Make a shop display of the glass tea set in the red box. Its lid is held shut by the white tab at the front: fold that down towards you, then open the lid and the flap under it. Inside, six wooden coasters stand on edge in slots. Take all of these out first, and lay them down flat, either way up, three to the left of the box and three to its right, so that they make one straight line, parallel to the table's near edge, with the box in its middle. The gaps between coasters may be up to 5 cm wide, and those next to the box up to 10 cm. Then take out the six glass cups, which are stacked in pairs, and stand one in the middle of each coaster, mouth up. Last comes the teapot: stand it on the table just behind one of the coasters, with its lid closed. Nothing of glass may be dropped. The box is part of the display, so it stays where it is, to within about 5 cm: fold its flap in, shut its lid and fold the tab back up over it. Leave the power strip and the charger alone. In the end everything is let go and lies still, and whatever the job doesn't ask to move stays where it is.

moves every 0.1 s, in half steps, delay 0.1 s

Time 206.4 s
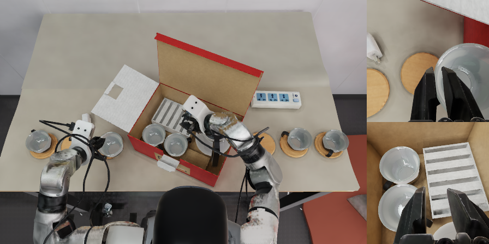C564 R497684341437567540556503583021e551667294 L437692331525568569595496470008e423668260

R451518515 L461540523494472506493
R459518515 L469542514495474508493
R459516515506500496500 L473544512497474508493
R451516513504498498500 L475546512499474508493e512524505
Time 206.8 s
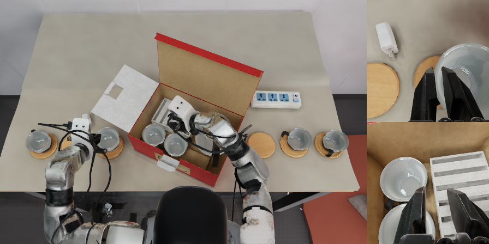C564 R487689343437567539555504583021e543667295 L431700336510569572599496490008e426673264

R469510512 L480530505497482508493e504508500
R477512510 L490514503498492506493
R476512506 L500510496
R474512504504498496500 L500506498
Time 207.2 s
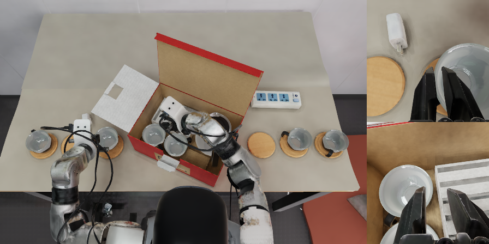C564 R483692345437568539556504583021e539668296 L428703338501570572600500498008e427676264

R476510504504498496500 L500504496
R478508506 L500504496
R480506503 L500504496
R480506503 L498504496
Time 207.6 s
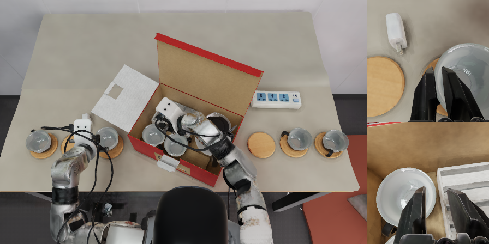C564 R481694345438568539556503583021e536668296 L428703337501570572600500498008e427676264

R478506504 L500502498
R482504501
R488498501
R490496499
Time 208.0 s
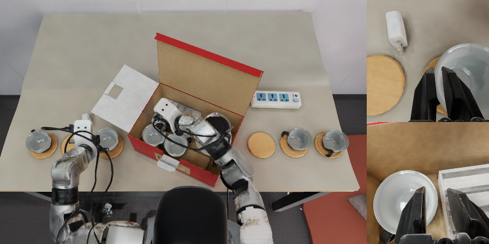C564 R479696346438568539556503583021e535668296 L428704337501570571600501498008e427676264

R490496499
R490496499
R490496499
R492496499
R496498498
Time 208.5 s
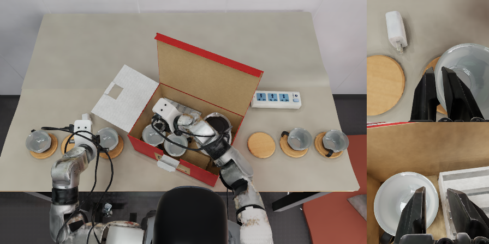C564 R478695346439568540555501583021e534668296 L428704337501570571600501498008e427676264

hold
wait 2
R494526500502502500500 L496512500
R490554503 L494526500
R494554502 L492528501
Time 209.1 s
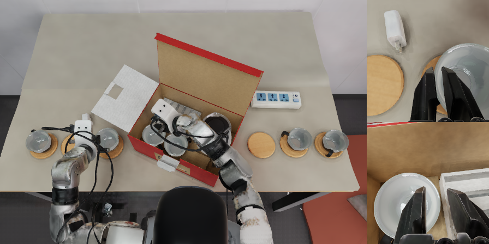C564 R477699345438567540555501584021e533669295 L429705337502570571600500497008e427676264

R502540506 L490524501
R502522502500502498479 L494514500500498500515
R504518500500500498479 L496512500500498500515
R504510500498500498491 L496506498500498500511
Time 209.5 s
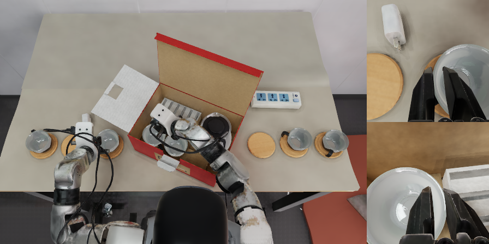C564 R476702346438567541555500583010e532671294 L428707338502569572600500498020e427676263

R502508500498502498491 L496502496
R502490502496502498491 L494474496
R500470502 L496450496
R510426505498504504491 L515430483500514498500
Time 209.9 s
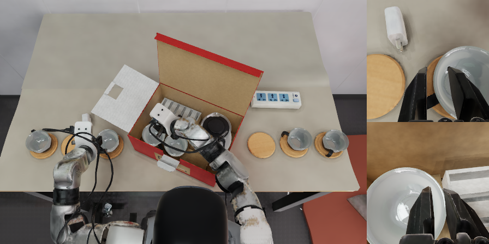C564 R477701347440568541556498583010e532669295 L427703338501569572600501498021e427674263

R519390509501504512491 L532424468500530496500
R528390506501504514491 L540440465500532494500
R536412502499502512491 L540460473500528494500
R540424501497502510491 L539472477500524494500e489470483
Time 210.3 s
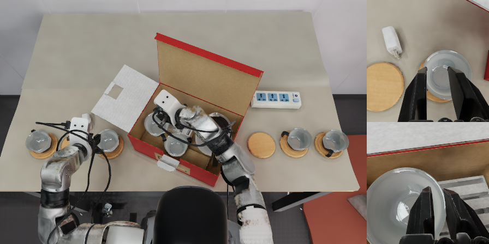C564 R481686349439565544558500581010e535664297 L432693334512569571599500483021e424668262

R526444500499500508491 L523480484500516496500e491472485
R532450496499500508491 L537474483502522494500
R544450493501500510491 L551468480503528492500
R536458498501500508491 L539476483502522496500
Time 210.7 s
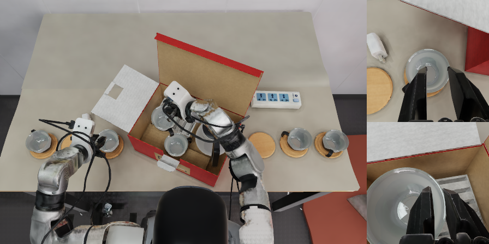C564 R488676349437564545560502580010e541660298 L439688330524569569595498469021e422664260

R533462490501498508491 L543478485502524494500
R547464485 L553478484502530494500
R565458483502502506491 L567476487503538492500
R567468477 L572478495503542492500e499470512
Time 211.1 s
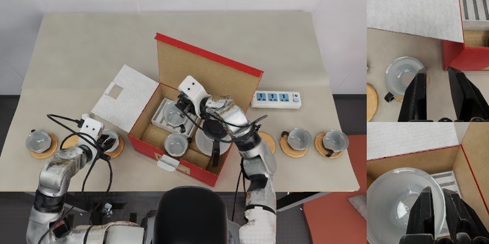C564 R498669349437561547561502579010e548657297 L448683327538567564588496452021e422661260

R566474471 L572486501501542492500e499466520
R568476471 L573490507501542492500
R568482469498500504491 L571498511501542490500
R570486469 L567506513499542492500
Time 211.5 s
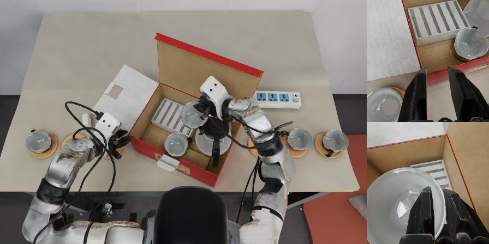C564 R512665344437561548562502579010e559656292 L465678328561561551567495426021e423656266

R570490469500502502491 L559520516498540496500
R570492471 L557526516498538498500
R568496471500502502491 L555534516498538500500
R570498475 L553530518500540502500
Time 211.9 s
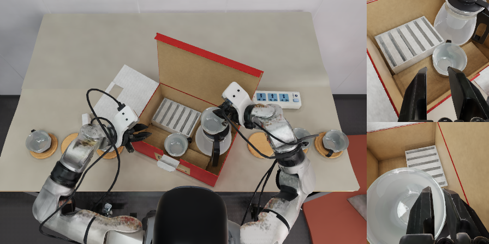C564 R526665339439562549564502577010e569656285 L478679330575558534545494411021e427657276

R571502477500504502491 L552532521500540506500
R573506481502506502491 L547534519501540508500
R573510485502508502491 L547538515503540510500
R573512489502510502491 L545540515505540510500
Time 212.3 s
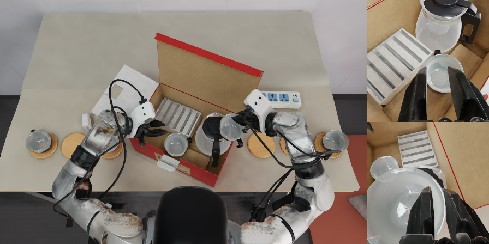C564 R538667336441563550566503575010e575656277 L488682333580558516523495403021e433661286

R574518497502512500491 L543544513505540510500
R576524503502514500491 L539548511505542512500
R577530509502516498491 L531560508505540512500
R577534511502518498491 L524568506507538514500
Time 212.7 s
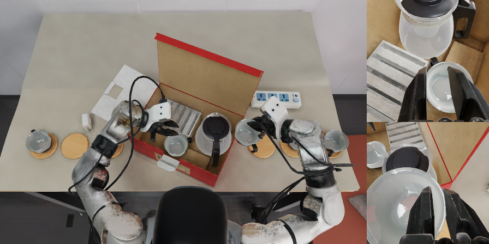C564 R549673334444564552570503571010e579657270 L497690334579561496497497400021e442663294

R573540515502520498491 L510546505505524510500
R571544515502522498491 L500520506504510506500
R565550518502522496491 L496502504
R559556518500522496491
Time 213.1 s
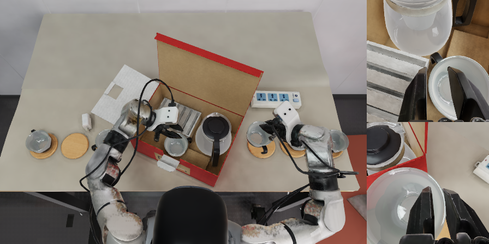C564 R561683336451566558578502563010e579660268 L499697334575564487484499401021e448665297

R541536513500516498491
R535538508500514498491
R532540506500514498491
R532544506500514498491
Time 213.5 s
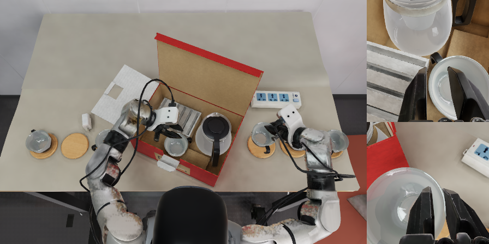C564 R566689338456566561582502558010e579663268 L499697334575565487484499401021e448665297

R526526504500510498491 Le498486504
R520522503500510498491 Le498486502
R518524501498510498491
R516524499500508498491
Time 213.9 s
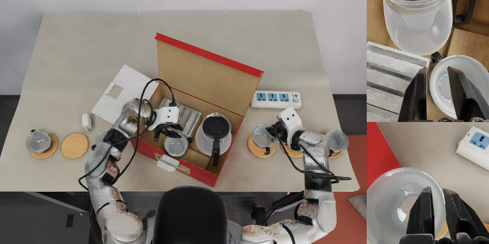C564 R568695340460567563585501553010e578666268 L499697334574566487483500401021e447664297

R516520499500508498491
R514518497500506498491
R514516499500506500491
R516518499498506498491
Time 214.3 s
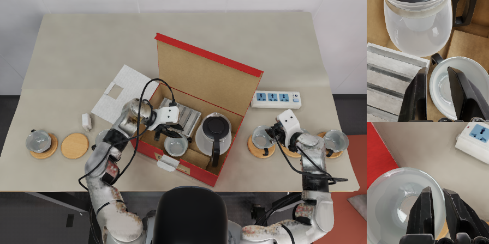C564 R569698340461567563586501552010e577668267 L499697334575565487483500401021e447664297

R516518499498508498491
R514512497500506498491
R512504497
R510500497
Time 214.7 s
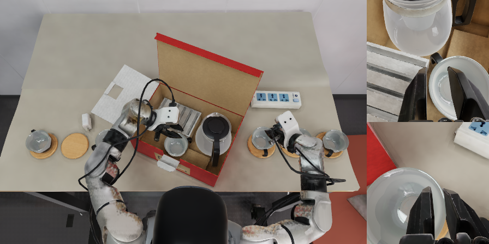C564 R569701340463568564587500550010e577669267 L499697334575565487484499401021e447664297

R510498497
R510500497
R510500497
R508498499
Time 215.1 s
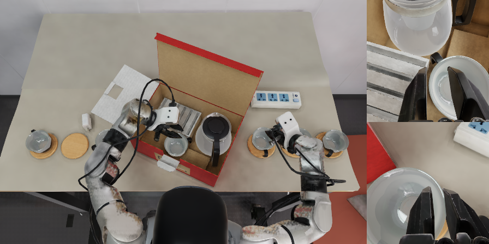C564 R570701340463568564587500550010e577669267 L499697334575565487484499401021e447664297

R506498500
R506500498
hold
hold
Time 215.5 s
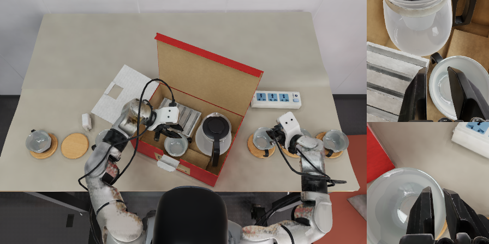C564 R571701340464568564587500549010e577669267 L499697334575565487484499401021e447664297

hold
hold
R500512502 L498528504503500508500
R500526502498500502491 L496558506503500516500
R498528502 L494558506503500516500
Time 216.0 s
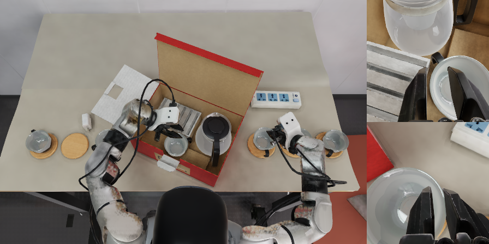C564 R571702340464567565587500548010e577669267 L499700335573567488484500401021e448664297

R498524500 L494546500501500510500
R496514500500498500514 L494530498500500506479
R496512498500498500513 L498522496498502504479
R494504498500498500510 L498512496498502502492
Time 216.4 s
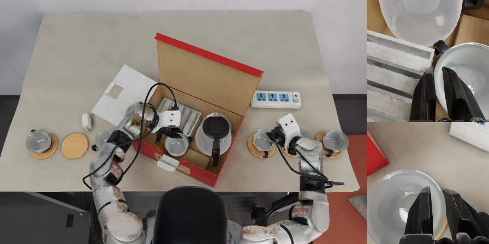C564 R571704340464567565588500548020e576670267 L499705336571569489484501401009e450666298

R496502498 L498510496498500504493
R494474498 L498490496498500504493
R494448498 L498470496
R484408505513496511500 L496438504502486502493
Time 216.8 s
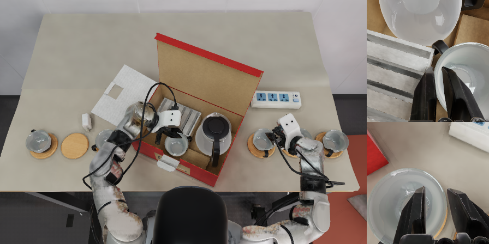C564 R572703340465568565588499548022e577670267 L498704336570570488484500401008e449665298

R474386508526490522500 L497414512506472500493
R463374521534488528479 L495412518510460497493
R456376529536488530479 L499422512508458495493
R458390529534490528491 L495442508506462496493
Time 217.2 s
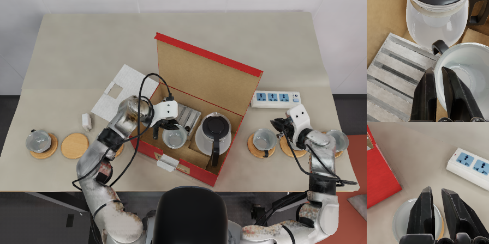C564 R569683343456553573586501551005e579665267 L496691339570571504502505400008e444659296

R463408523530490524500 L492450507506466496493
R469420518525492520500 L491458509506470496493
R471418516523492518500 L486460507506472496493
R477418514521494519500 L482464505504472496493
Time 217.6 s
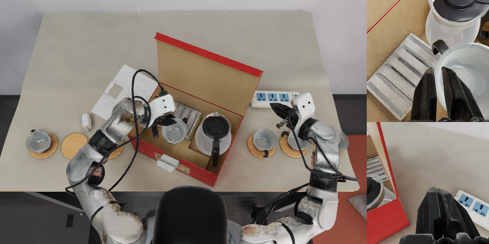C564 R563664347447531579583501556000e578664270 L494682340568569523525508403008e439655293

R477418512521494521500 L478464504504472496493
R482444507515494515500 L484476501502480496493
R473448516517494517500 L474476500504476496493
R466442524523492520500 L462474499504468496493
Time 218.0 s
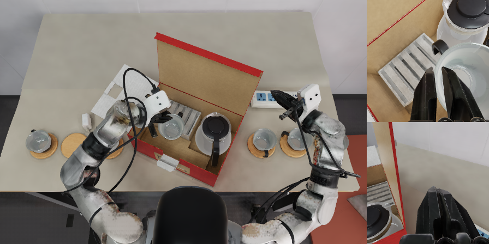C564 R561654349443518580582502558000e577663273 L491677341566568533537510408008e437654292

R468450524523494520500 L464474498504470496493
R483474513513496511500 L455476491502472494493
R490492503504498504500 L439478486501468492493
R492496501 L427480481501466492493
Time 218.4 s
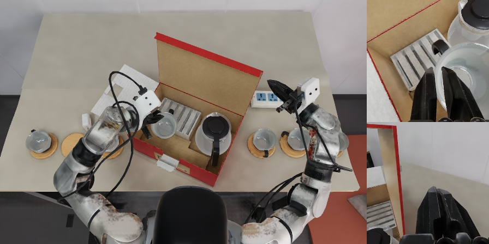C564 R558647352440504580580503560000e574664276 L483673340560566546554510416008e433654287

R490496499 L430480477501470490493
R490498499 L428486477501474490493
R490498499 L426488477501476490493e463484426
R492500501 L428488479503478490493e469482424
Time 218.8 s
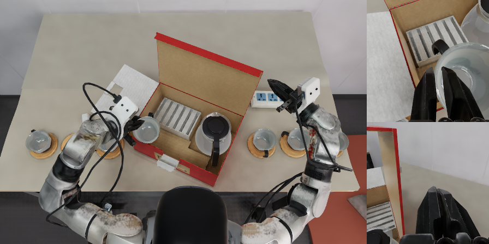C564 R558646352440504580580503560000e574664276 L469673335552565555569505428008e427655278

R492500501 L433488481505480490493
R494500500 L435488484505482488493
L429484487507480491493
L421486491508478495493
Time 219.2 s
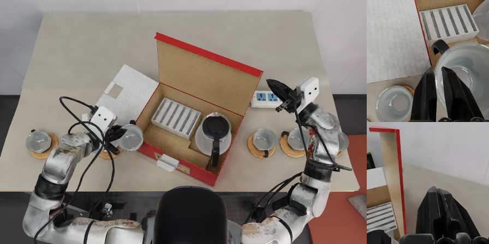C564 R557646352440503580580503560000e574664277 L457675330549564559578498437008e422655265

L415498490504476498493
L413506490502474498493
L411512488500474498493
L411516490498472500493
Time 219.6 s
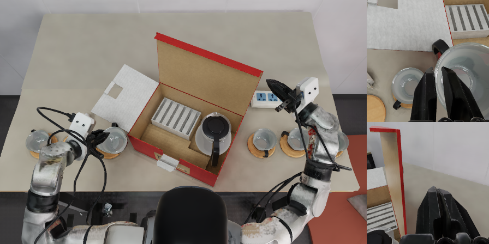C564 R557646352439504580580503560000e574664277 L442676327543561566586494449008e421659259

L411518494498470502493
L414524498496468502493
L414530498494468502493
L414536500494466504493
